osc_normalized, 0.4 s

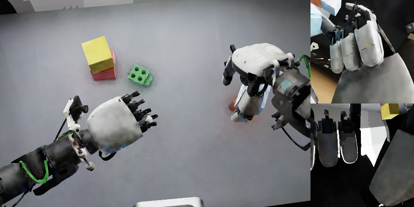R 373 -170 180, -21 69 -69, -96 -2 27, 72, tips 37 123 71, 41 25 78, 26 76 4, 40 74 -8, 53 73 -26. L 344 42 162, -16 -56 -82, 35 -81 48, 27, tips 37 -99 70, 36 -45 73, 20 -73 12, 33 -72 -2, 47 -71 -15. Camera 162 22 974, 26 -3 -96, -11 -99 0

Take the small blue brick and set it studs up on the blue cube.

[-0.039, 0.307, 0.051, 0.323, -0.055, 0.240, -0.27, 0.004, -0.023, 0.000, 0.004, 0.022, -0.002, 0.000, 0.000, 0.000, 0.000, 0.000, 0.000, 0.000, 0.000, 0.000, -0.001, -0.021, 0.015, -0.014, -0.014, -0.002, 0.87, 0.000, 0.000, 0.000, 0.000, 0.000, 0.000, 0.000, 0.000, 0.000, 0.000, 0.000, 0.000, 0.000, 0.000, 0.000]
